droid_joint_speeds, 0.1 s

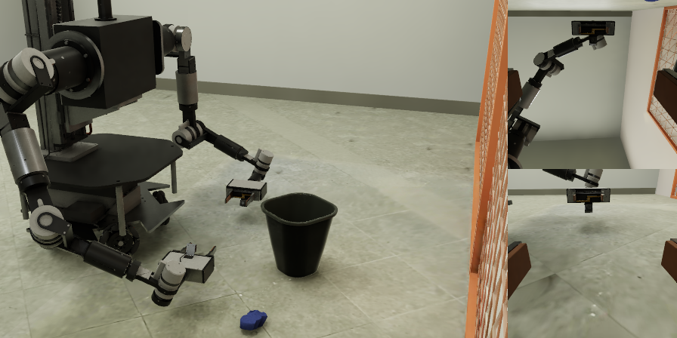R joints 126 -68 -138 -45 -40 -79 65, 472 -193 125, -4 100 0, 100 4 0, 74. L joints -89 -85 100 -71 -100 79 -69, 446 192 124, 5 -100 0, 100 5 0, 74. Torso joints 68. Base. Camera 1162 -1700 991, -31 89 -34, 95 33 0

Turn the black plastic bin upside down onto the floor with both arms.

[0.00, 0.00, 0.00, 0.00, 0.00, 0.00, 0.00, 0.00, 0.00, 0.00, 0.00, 0.00, 0.00, 0.00, 0.00, 0.00, 0.000, 0.049, 0.001, 0.00]
